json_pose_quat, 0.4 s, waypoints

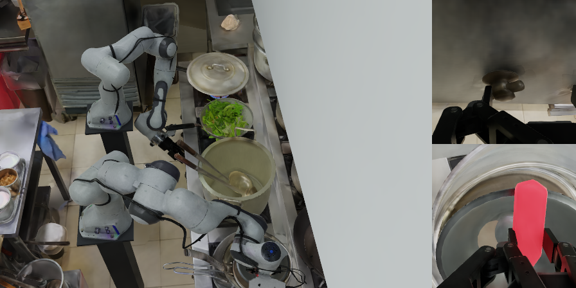R 586 -602 153, 2 17 -98, -98 18 1, 34. L 317 215 -149, 69 -44 -58, -10 -85 52, 88. Camera 321 -1318 1968, 7 61 -79, 99 -11 0
{"right": {"position": [0.586, -0.602, 0.153], "rotation": [0.064, -0.637, 0.766, 0.060], "gripper": 0.034}, "left": {"position": [0.317, 0.215, -0.149], "rotation": [0.269, 0.888, 0.057, 0.368], "gripper": 0.088}}

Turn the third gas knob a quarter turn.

{"right": {"position": [0.592, -0.606, 0.147], "rotation": [0.068, -0.639, 0.764, 0.056], "gripper": 0.000}, "left": {"position": [0.318, 0.203, -0.157], "rotation": [0.278, 0.887, 0.061, 0.364]}}
